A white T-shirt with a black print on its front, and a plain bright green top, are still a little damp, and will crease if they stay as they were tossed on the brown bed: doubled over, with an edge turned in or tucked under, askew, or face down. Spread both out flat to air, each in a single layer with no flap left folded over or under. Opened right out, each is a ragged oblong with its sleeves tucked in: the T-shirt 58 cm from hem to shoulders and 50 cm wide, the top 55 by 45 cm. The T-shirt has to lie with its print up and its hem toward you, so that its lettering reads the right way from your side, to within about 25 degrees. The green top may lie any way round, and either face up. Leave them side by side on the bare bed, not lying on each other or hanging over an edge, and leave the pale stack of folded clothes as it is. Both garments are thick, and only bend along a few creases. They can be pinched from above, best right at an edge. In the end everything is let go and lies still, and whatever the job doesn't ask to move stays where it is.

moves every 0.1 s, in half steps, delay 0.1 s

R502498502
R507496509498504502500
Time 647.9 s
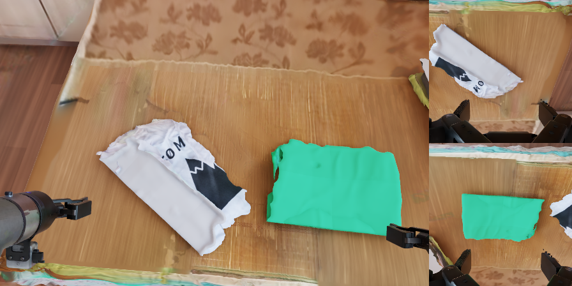C560 R596687305504587549400501507088 L416686321503587550400499507088

R517490518497508506500
R528486530495514511500
R538482541494518513500
R546484554492522515500
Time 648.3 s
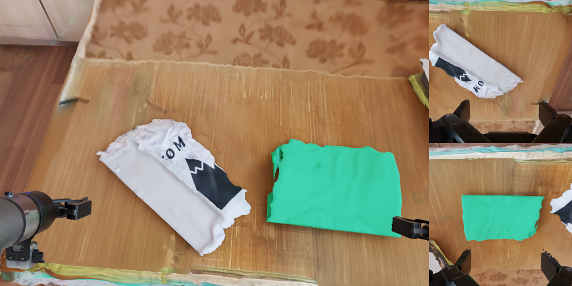C560 R600685310502588547401495514088 L416686321503587550400499507088

R552484566492526517500
R559490577491530519500
R565496590489532520500
R571506603487536520500
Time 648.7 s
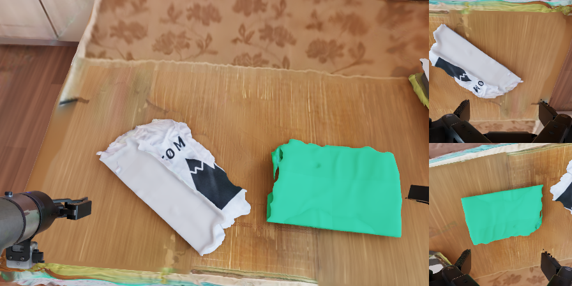C560 R611683323500591541406485532088 L416686321503587550400499507088

R571520615485538520500
R570534626485542520500
R569548636483542521500
R565566644482544519500
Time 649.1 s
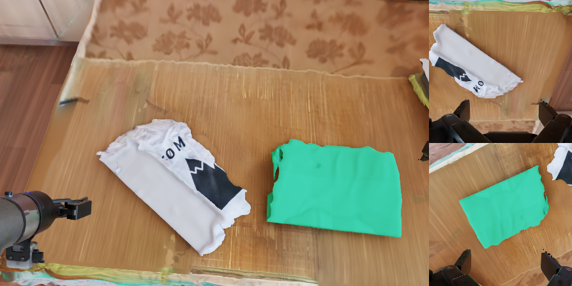C560 R623688345497594533420478556088 L416686321503587550400499507088

R559582649482546517500
R550600653482546515500
R543614651482548513500
R531630649479546511500
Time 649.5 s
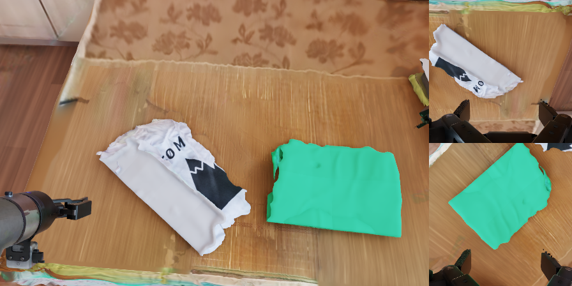C560 R633705372495597522442479579088 L416686321503587550400499507088

R520646643481546509500
R509656636481544507500
R500662627482544504500
R492664616482542502500
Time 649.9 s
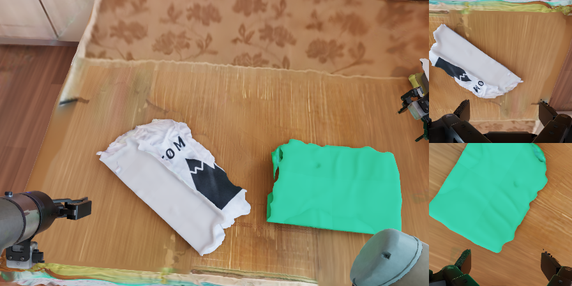C560 R636733397496599512468488594088 L416686321503587550400499507088

R484666601484540500500
R478664588486536500500
R472656575488534498500
R470644563490530497500
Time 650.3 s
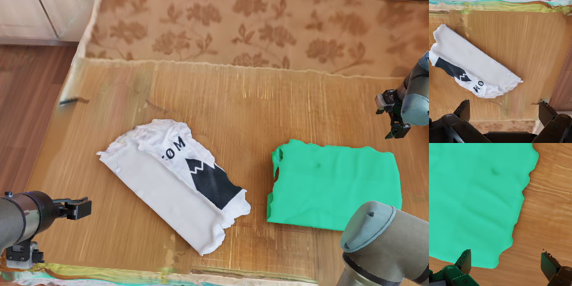C560 R632762414497600503491497600088 L416686321503587550400499507088

R470630549490528497500
R475612538492522497500
R478592527494518497500
R482568519495512497500
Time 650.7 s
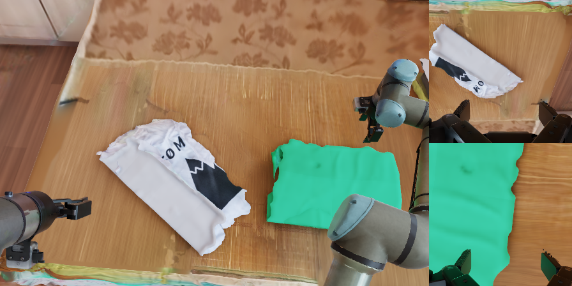C560 R627783421499600498506503600088 L416686321503587550400499507088

R488542512498508498500
R495518507
R498506502
hold
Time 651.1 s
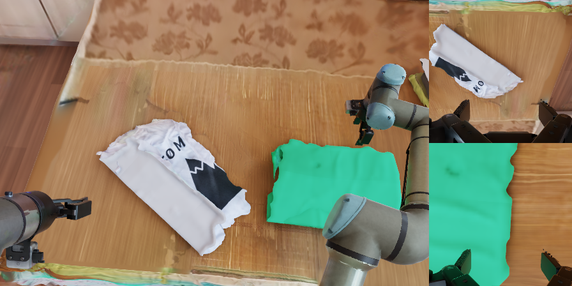C560 R626788423500600497510503599088 L416686321503587550400499507088

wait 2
L505502503
L514510516497496496500
L533522536493490493500
L552536555488484489500
L572546569486480486500
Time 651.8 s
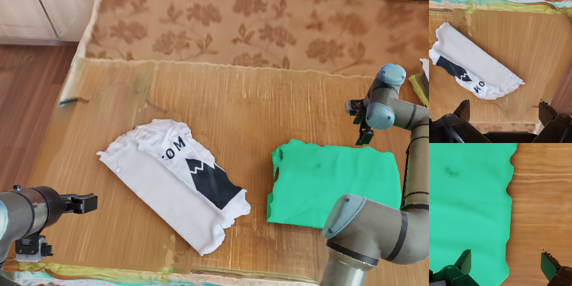C560 R626788423500600497510503599088 L421689326503588547400503502088

L586562579484476484500
L601578587479472483500
L613594589478468485500
L623610588476464485500
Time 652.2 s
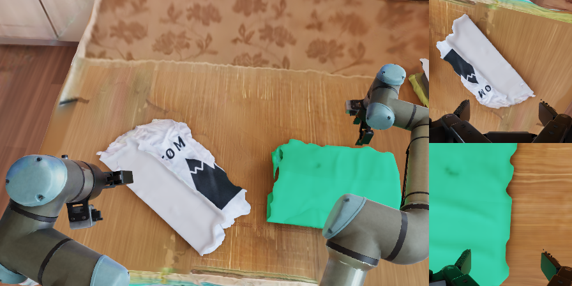C560 R626788423500600497510503599088 L438702341505593536402512484088

L629626583476462487500
L632640575474460487500
L632650564474458489500
L630658551475458493500
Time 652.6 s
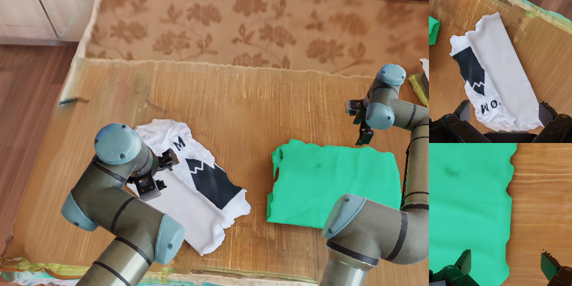C560 R626788423500600497510503599088 L461727355505597522411515458088

L625662539475458495500
L615662526478462499500
L603656516480462501500
L589644504482466502500
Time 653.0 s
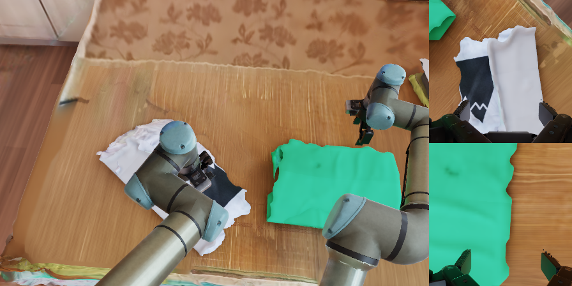C560 R626788423500600497510503599088 L482756361503600509424508435088

L574628498484470502500
L558608494488476502500
L544582494492482503500
L528550496496490501500
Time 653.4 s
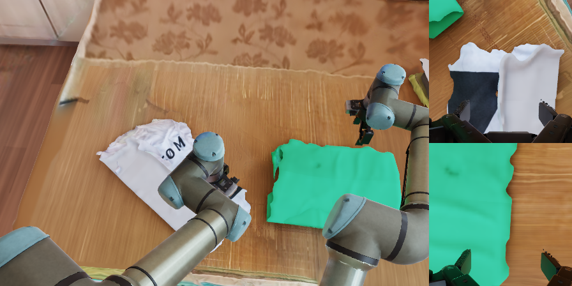C560 R626788423500600497510503599088 L493777360500600501436501423088

L514520500
L504504501
hold
hold
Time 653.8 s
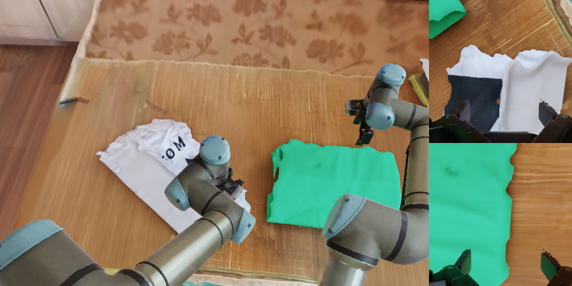C560 R626788423500600497510503599088 L495779359500600500437500422088

hold
R504512499498500500472 L500512498500500502473
R506522499498502500472 L499524494500502502473
R510530499498502500474 L499532492500504500473
R512530496498502500489 L499532492500504500489
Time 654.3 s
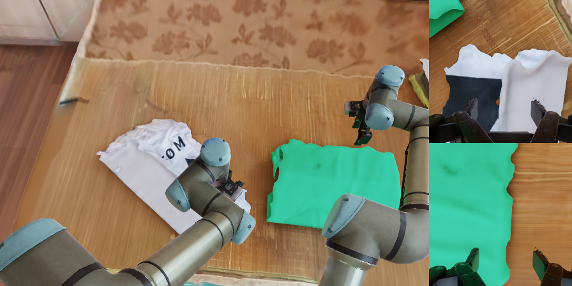C560 R626791423500600496510504599059 L495783359500600500437500423060

R512524496 L499522494
R510522497 L497524494498502500500
R512522498 L499526494498504500500
R512528498498500500500 L499530492
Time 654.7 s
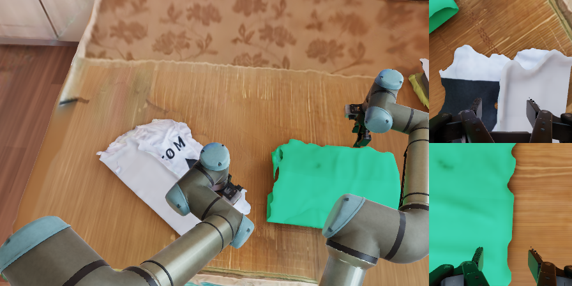C560 R627796422500600495510505599060 L495787358500600499435500424060

R512528498 L499528494500504502500
R510522499 L499522494
R510520497500502500500 L499522496
R510520497 L499518496500502500500
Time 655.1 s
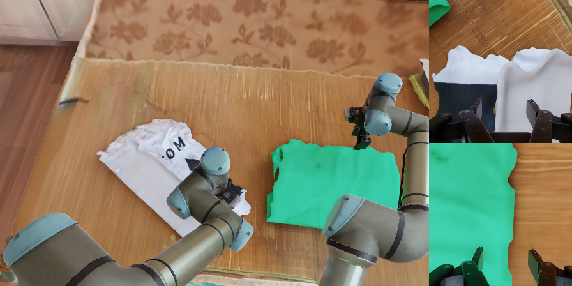C560 R629801422499600494510506599060 L494791357499600500434499425060

R508518497 L499518496
R508516499498500500500 L501516496
R506516499 L501514496500502500500
R508514499 L501514496
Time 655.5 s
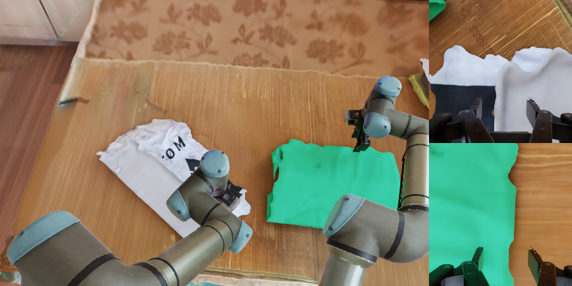C560 R629804422499600493511507599060 L494794357499600500433499426060

R508510497 L499512496
R508508497 L499510496
R504510499 L500508498
R504508499 L502508498
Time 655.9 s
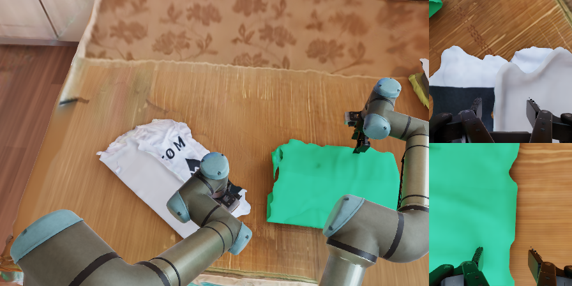C560 R630806422499600493511507599060 L494796356499600500433499426060

R504508499 L502510498
R504506499 L502510498
R504504501 L500508498
R504506499 L500508498
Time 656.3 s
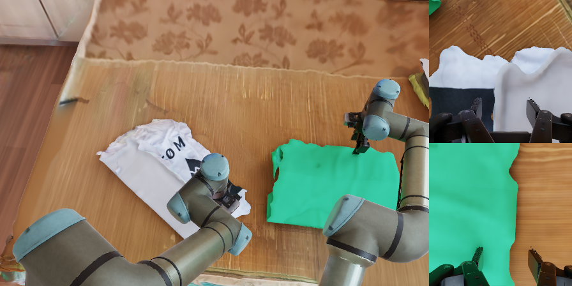C560 R630807422499600493511507599060 L494797356499600500433499426060

R504504499 L500506498
R504502499 L500506500
R504502499 L500506500
R504504499 L500506500
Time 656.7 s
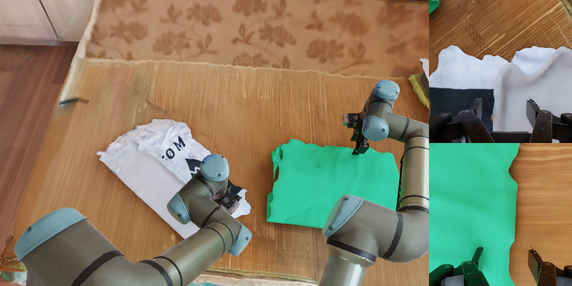C560 R630808422499600493511507599060 L494798356499600500433499426060

R504506499 L502506500
R504506499 L500506498
R504506499 L500506498
R504506499 L500506498
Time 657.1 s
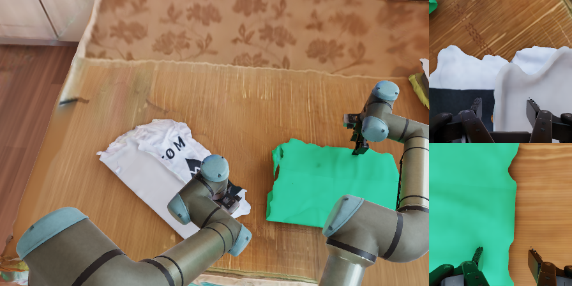C560 R630809422499600493511507599060 L494799356499600500433499426060

R504504499 L500506500
R504504499 L500506500
R504504499 L500504500
L500502500
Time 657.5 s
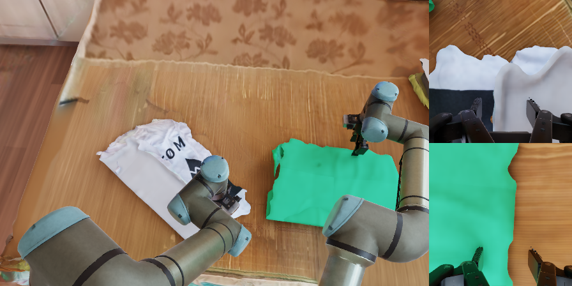C560 R630810422499600493511507599060 L494800356499600500433499426060

L500502498
hold
hold
hold
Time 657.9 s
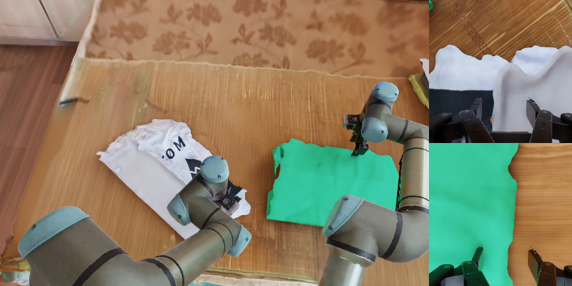C560 R630810422499600493511507599060 L494800356499600500433499426060

hold
hold
hold
hold
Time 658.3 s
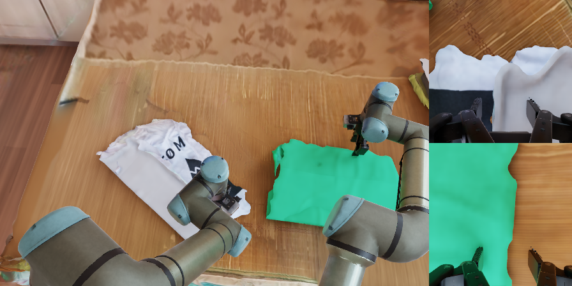C560 R630810422499600493511507599060 L494800356499600500433499426060

hold
R500500498498502502460 L500500500500502500460
R500502498498502502460 L500502500500502500460
R500504498500502500460 L500502500500502500460
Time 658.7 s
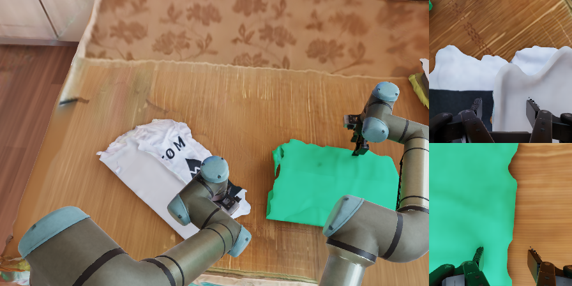C560 R631810421498600492512508599043 L494800356499600500432499427043

R497506496500500500460 L500504500500500500460
R497502496500500500472 L500502500500500500474
R498498498500500500482 L500502500500500500480
R498498498 L500502500500500500490
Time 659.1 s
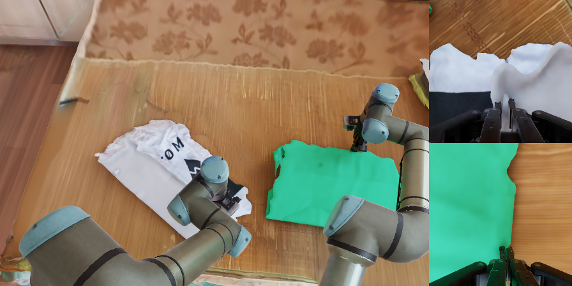C560 R630812421498600492512508599000 L494801356499600500432499427005

R500496500 L500502500500500500495
R498494500
R498494502
R498494502
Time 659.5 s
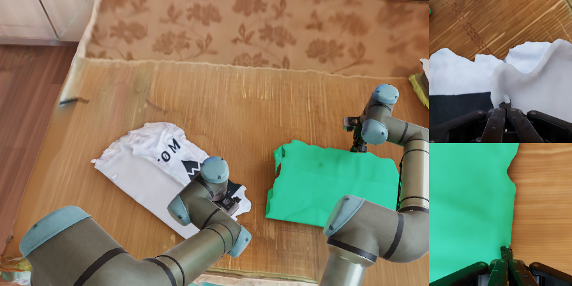C560 R630812420499600492512508599000 L494801356499600500432499426001

R498494502
R498496500
R500496500
hold
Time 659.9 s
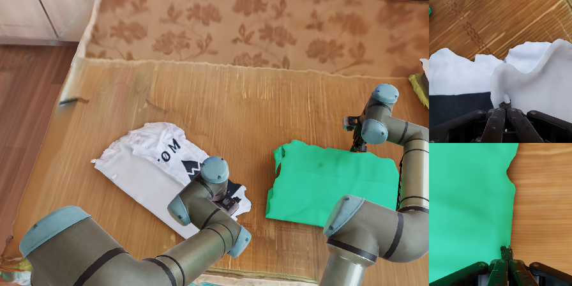C560 R630812421499600492512508599000 L494801356499600500432499426001

hold
hold
hold
hold
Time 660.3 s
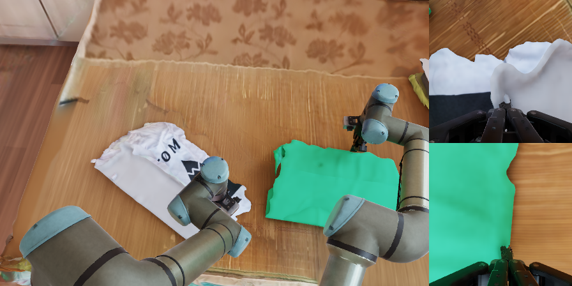C560 R630812420499600492512508599000 L494801356499600500432499426001

hold
hold
hold
hold
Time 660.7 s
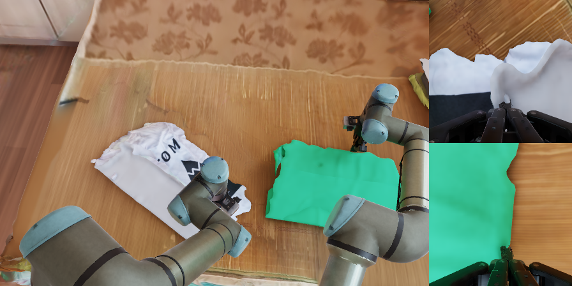C560 R630812420499600492512508599000 L494801356499600500432499426001

R494490503500500500540 L502492502498498502540
R488478504498500500540 L502482502497498505540
R486474504498500500540 L503478504495498505540
R488482504498498500540 L501484504494498503540
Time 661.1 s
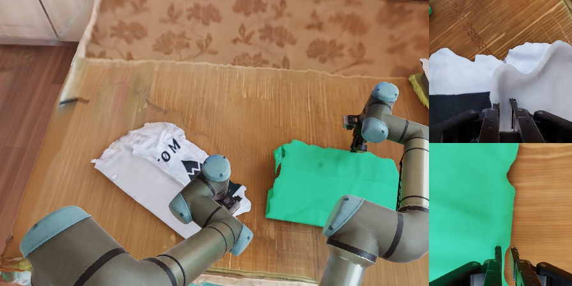C560 R629809421499600492512508599026 L494799356497600497433496426028

R490496499500498500534 L503490504496498503540
R490496501500500500521 L501494504496498503529
R490500501498500500509 L500496502497498505517
R490498503
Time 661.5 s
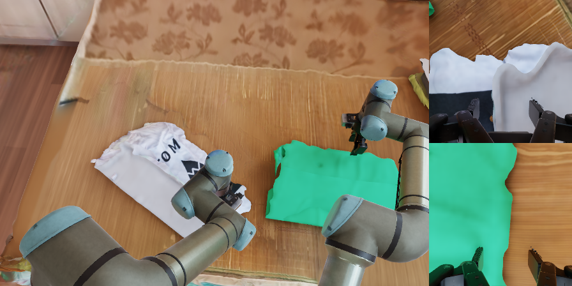C560 R628807421499600491512509599060 L495798356495600495434493426070

R490504501 L500498502496498503500
R492508499
R494504501 L502498502496500503500
R494502501
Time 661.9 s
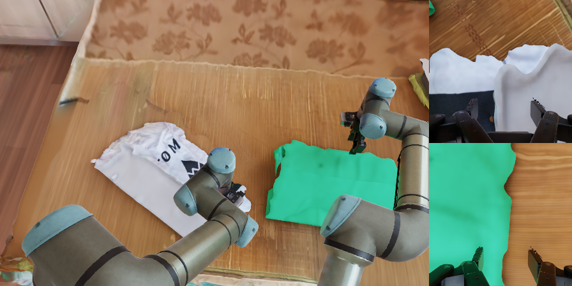C560 R627807421499600491511509599060 L495798356494600493434491425070

R492502501 L498498502497498505500
R492502501 L500498502
R492502499
R492502499 L502498502496500503500
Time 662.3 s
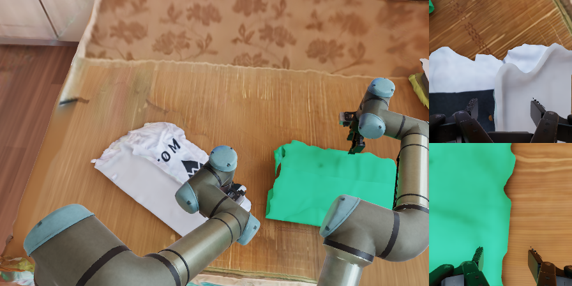C560 R626807421499600491511509599060 L495797357493599492435489425070

R492500501
R492498503498500500500 L502498502496500503500
R494498503 L500500500496498503500
R496504501
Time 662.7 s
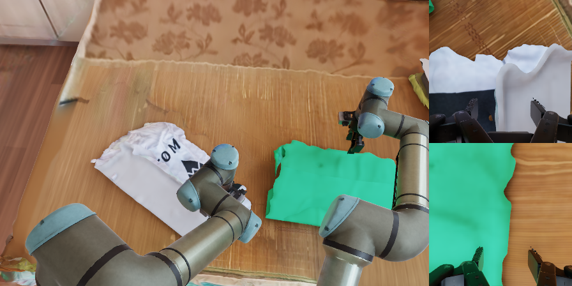C560 R625806422499599490511510599060 L495797357491599490435487425070

R496508499
R498506498
R498506498
R498506498
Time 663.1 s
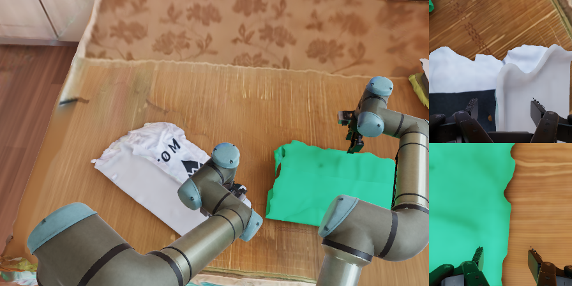C560 R624807422499599490511510599060 L495797357491599489436486425070

R498504500
hold
hold
hold
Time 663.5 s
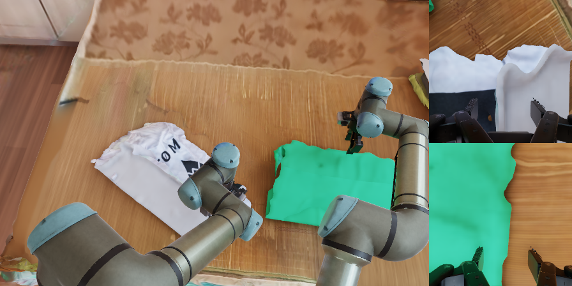C560 R624807422499599490511511599060 L495797357491599489436486425070

hold
R500502498500500500490 L498504500500500500490
R500506498498502500490 L498510500500500500490
R500510498498502500491 L498512500500500500491
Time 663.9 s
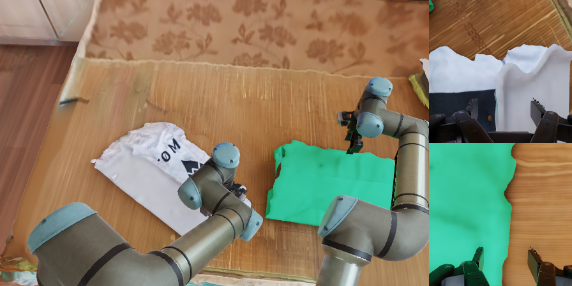C560 R624808421498599489511511599050 L495798357491599489436486425061

R500506500 L498512498
R497510496498502500500 L498510498
R498510498 L498510498
R500508498 L498510500
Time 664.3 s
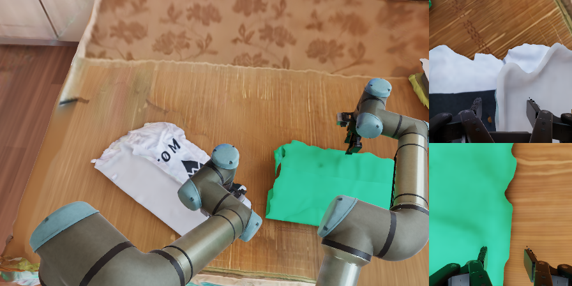C560 R624809421498599488513512598050 L495799357491599489436486425061

R500508498 L498508500
R500506498498502500500 L498508500
R500502502 L500506498
L500506498
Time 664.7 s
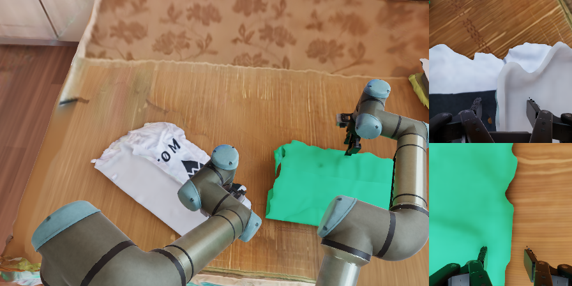C560 R624810421498599487514513598050 L495801357491599489436486425061

R500506498 L500506498
R500504498 L500506500
R500506498 L498506498498500502500
L498506498
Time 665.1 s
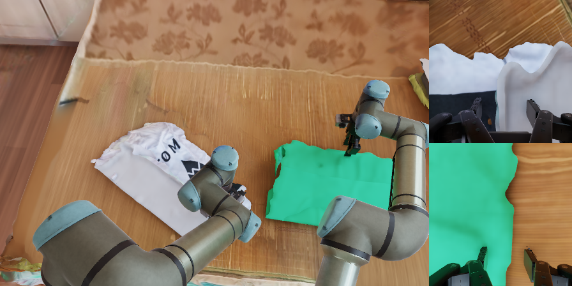C560 R624812420498599487514513598050 L495802357491599489436485425061

R500502500500502498500 L500506500
L500506500
R500504500 L500506502
R500506500 L500506500
